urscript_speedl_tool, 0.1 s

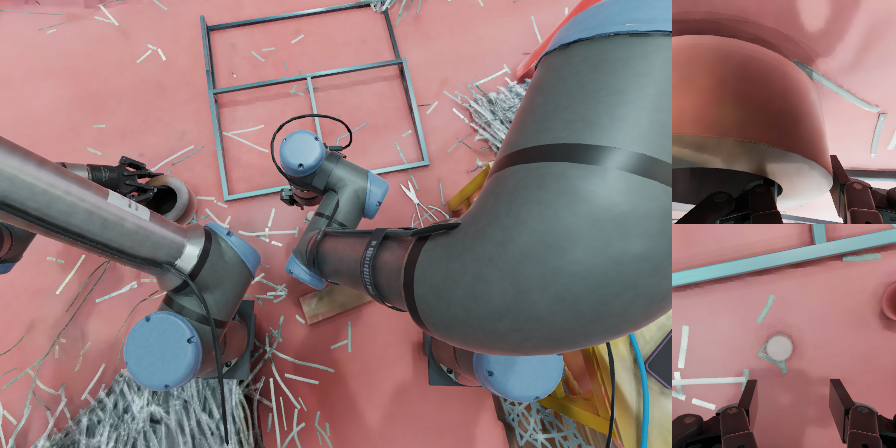R -61 818 244, 0 100 1, 100 0 1, 50. L -490 881 329, 63 74 23, -35 1 94, 36. Camera 945, 0 97 23, 100 0 0

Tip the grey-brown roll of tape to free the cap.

speedl(in_tool([-0.010, -0.037, 0.117, 0.00, 0.00, 0.00]), a=5) # right
rq_move(108) # right
speedl(in_tool([0.016, 0.006, 0.015, 0.00, 0.00, 0.00]), a=5) # left
rq_move(254) # left
